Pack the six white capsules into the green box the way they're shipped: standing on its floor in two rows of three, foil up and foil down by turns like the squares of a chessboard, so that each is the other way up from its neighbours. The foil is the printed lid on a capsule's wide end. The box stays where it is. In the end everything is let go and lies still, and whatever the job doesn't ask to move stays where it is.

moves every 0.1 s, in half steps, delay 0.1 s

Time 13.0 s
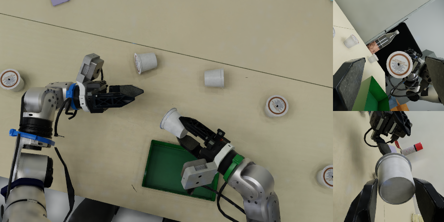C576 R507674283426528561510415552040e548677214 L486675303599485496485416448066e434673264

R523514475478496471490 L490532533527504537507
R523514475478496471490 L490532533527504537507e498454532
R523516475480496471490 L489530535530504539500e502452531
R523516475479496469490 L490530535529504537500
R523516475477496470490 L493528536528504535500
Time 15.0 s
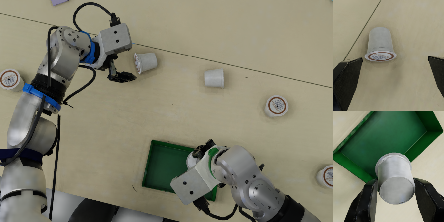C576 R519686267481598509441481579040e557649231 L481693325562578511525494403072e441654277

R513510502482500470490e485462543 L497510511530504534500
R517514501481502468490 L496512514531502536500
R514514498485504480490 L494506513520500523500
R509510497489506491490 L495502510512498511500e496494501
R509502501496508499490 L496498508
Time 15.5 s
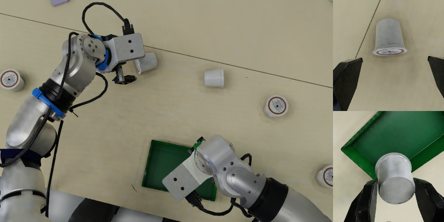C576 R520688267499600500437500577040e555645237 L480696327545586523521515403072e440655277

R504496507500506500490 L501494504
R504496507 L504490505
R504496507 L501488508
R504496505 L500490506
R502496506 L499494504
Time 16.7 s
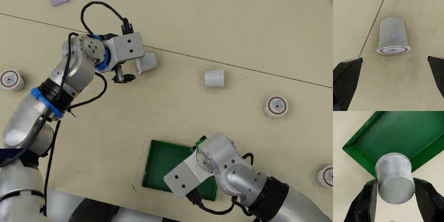C576 R521688267499600499439500579040e555645237 L481696327545586525522517404072e441655277

R507542502 L512542511
R510552505503500497490e501500497 L515548512499502503500
R510556505e500498500 L513548513
R511554503 L504542513
R508548497 L497532509
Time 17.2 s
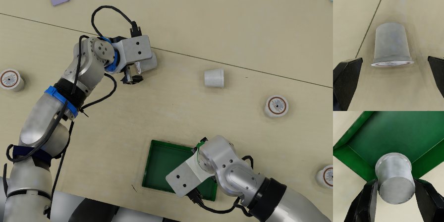C576 R522698268499600500440499580040e555646237 L485704329547585524522515404072e447656277

R506538500 L496524508
R504526501 L499516503
R503520501e497494505 L498512501
R502512499e497490505 L498506501501502504470
R501508497 L497506499501502504470
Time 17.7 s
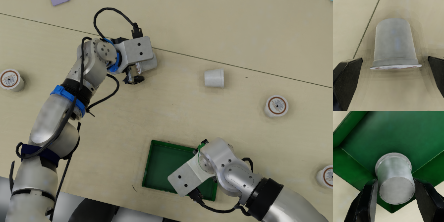C576 R523702269499600501440499580040e555647237 L485707330546585524522515404066e450656277

R500506494 L499504498501504504482
R501502496 L501504497501504504491
R499502496 L497506499499502504491
R501502497 L497504499501500502491
R501502497500500500514 L497504499
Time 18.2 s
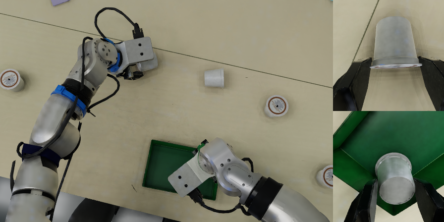C576 R523703268500600500440499580040e555646237 L485707330546586524521516404051e451656277

R499500498500500500506 L497504499
L497504499
L497504499
L497504499
hold
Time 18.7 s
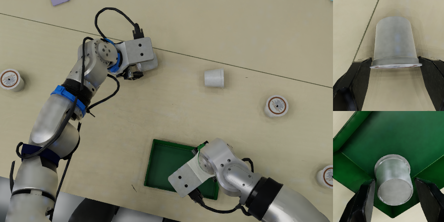C576 R523703268500600501440499580046e555646237 L485707330546585525521517404051e450656277

hold
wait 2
R500488500 L499484496
R500476500 L496464493499502498490
R499466503 L501446483501506489490
R495464504501498504500 L515434476503512478490
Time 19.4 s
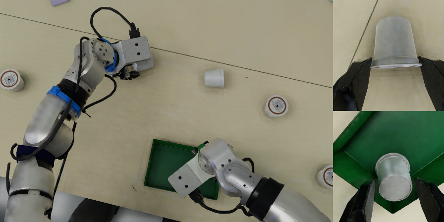C576 R523700268500600501439499579046e555645237 L482704329544586525522517404051e445657276

R494462506504496505500 L531436460505516471490
R492462507506496506500 L533440453508516468490
R486464515512492511500e503472495 L541446446510516465490
R482466521515490514500e504474492 L539446447511514465490
R480472521516488516500 L539448447511514465490
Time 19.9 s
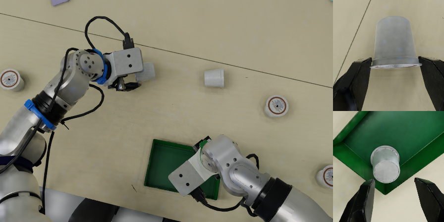C576 R522693271496600506437493578046e556641236 L485698320559577522517514402051e434660273

R477478518516486518500 L536448448511514465490
R477474526521486518500 L533450453511514465490
R476474529521486518500 L530454456511514465490
R476474529521486518500 L527456462514514466490
R478472530521488518500 L523456467514512466490
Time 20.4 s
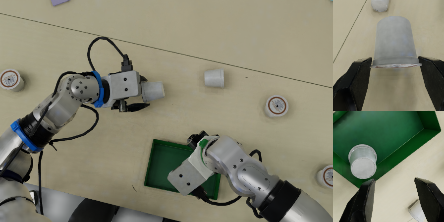C576 R517688275483597518431475568046e557639234 L490694307576562518511515402051e426666266

R480472530521488518516 L520456472514512466490
R480472530523488518516 L519460475511512465490
R482472529523490518509 L518462477511514465490
R484472528523490518500 L517464480512514467490
R486470528525490517500 L511468484512514467490
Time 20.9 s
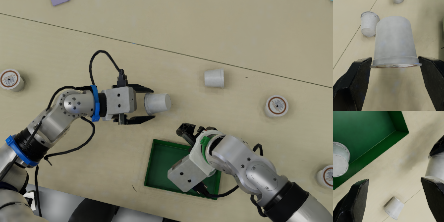C576 R512682281466589531431454556061e557639232 L494690299590542513506518402051e424672259

R488472527524490515500 L510472484512512467490
R488470527524490515500 L506474487510512467490
R488468527524490515500 L504474488511512469490
R494476521516494511500 L503478495510508478490
R496478518513494508500 L501480496508506480490
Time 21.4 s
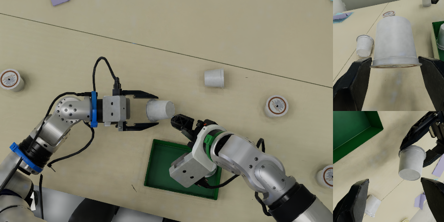C576 R509677285454580540433440543061e558639231 L496688296597524507502522402051e425675255

R496478518513496508500 L501482496508506480490
R495478516513496508500 L501482496508508479490
R496484514508498506500 L497482499505506484490
R498486513508498504500 L497484499504504488490
R496484514508498504500 L500482500504502488490
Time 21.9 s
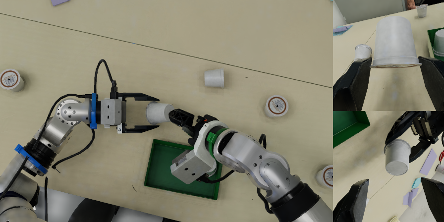C576 R508674287449574543435434537061e558639231 L496687294599514503500524403051e427677254

R494480515508498506500 L501482497504504488490
R495480516508498506500 L499484498504504488490
R498484513508500504500 L497484499505502490490
R499488509 L499484503504500492490
R500490506 L499484503504500494490
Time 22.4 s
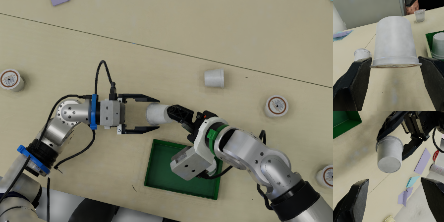C576 R507672289446571545436431534061e558640232 L497687294600510501499525403051e428678254

R502492506 L499486503503500495490
R502492506 L499484503503500495490
R502492506 L500486500
R501494504 L502490499
R501498504 L500496500
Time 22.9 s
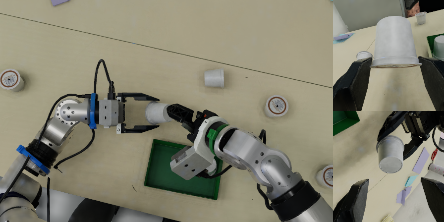C576 R507671289446571546436430533061e558639232 L496685294600508502500526403051e428678254

hold
hold
hold
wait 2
R491510503
R482522508
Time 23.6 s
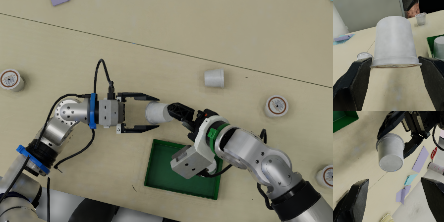C576 R506671290446570546436430532061e557640233 L496685294600507502500526403051e428678254

R475536513
R473546515499504498500
R478542518
R482538516
R489528510
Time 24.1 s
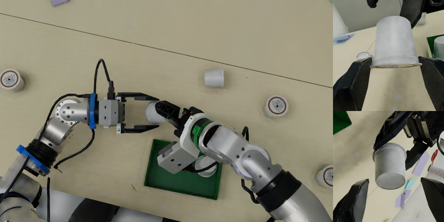C576 R500678293446570547437430532061e555644237 L496685294600507502500526403051e428678254

R494522506
R497514503
R498510501
R500508500500500500470
R499506498500500500470
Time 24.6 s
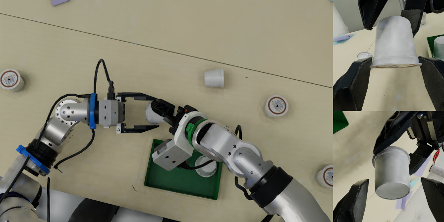C576 R499680294447570548437430532049e554645239 L496685294600507502500526403051e428678254

R499506498497500499482
R499504498500500500492
R499504498500500500493
R499502498500500500493
hold
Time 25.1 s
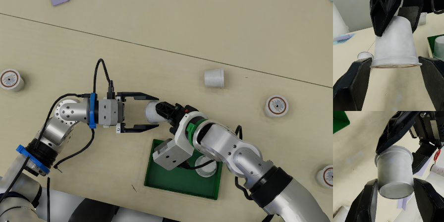C576 R499681294447570548437430533039e554646239 L496685294600507502500526403051e428678254

hold
hold
hold
L501500497502502499516
L501500497502502499516
L500500500500500500511
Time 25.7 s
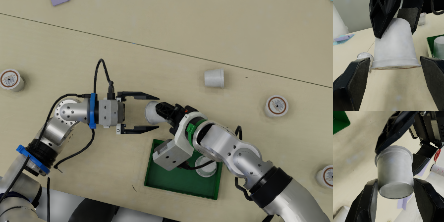C576 R499681294447570548437430533039e554646239 L497685294600507501499527404060e428678254

L499504503
L499504503
hold
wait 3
R509488495 L489500499
R519476487 L479500501
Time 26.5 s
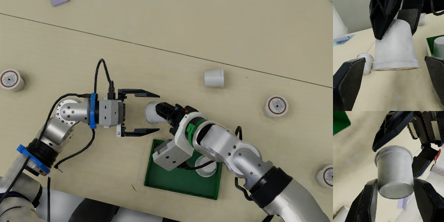C576 R500681294448570548437430533039e554645238 L497685294600507501499526404065e428678254

R518476473500494494490 L468498500
R510484459501488489490 L468492500
R499500452502478480490 L466494501
R494510449502474474490 L468494498499498498500
R494516456504472467490 L466494499498496501500
